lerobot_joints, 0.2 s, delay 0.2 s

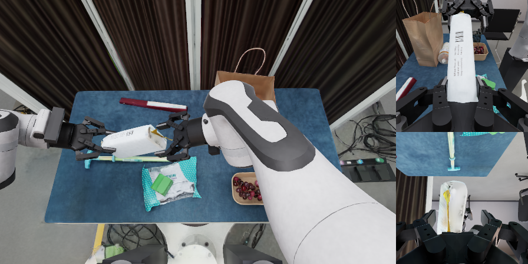R joints -3 -10 24 -142 85 118 8, 410 88 299, -2 90 -43, -100 -2 0, 75. L joints -1 -1 28 -136 -52 93 95, 420 246 261, 1 -89 -46, -100 -1 0, 41. Camera 182 -27 874, 40 1 -91, 0 -100 -1
{"right_j1.pos": -3.5, "right_j2.pos": -10.0, "right_j3.pos": 23.7, "right_j4.pos": -142.4, "right_j5.pos": 85.3, "right_j6.pos": 117.7, "right_j7.pos": 7.9, "right_grip.pos": 88, "left_j1.pos": -0.5, "left_j2.pos": -0.8, "left_j3.pos": 28.1, "left_j4.pos": -135.8, "left_j5.pos": -52.2, "left_j6.pos": 92.6, "left_j7.pos": 95.5, "left_grip.pos": 48}

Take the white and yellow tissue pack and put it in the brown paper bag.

{"right_j1.pos": -1.8, "right_j2.pos": -5.0, "right_j3.pos": 26.1, "right_j4.pos": -139.3, "right_j5.pos": 87.4, "right_j6.pos": 122.9, "right_j7.pos": 6.9, "right_grip.pos": 84, "left_j1.pos": -0.5, "left_j2.pos": -1.0, "left_j3.pos": 28.1, "left_j4.pos": -135.8, "left_j5.pos": -52.2, "left_j6.pos": 92.6, "left_j7.pos": 95.5, "left_grip.pos": 2}
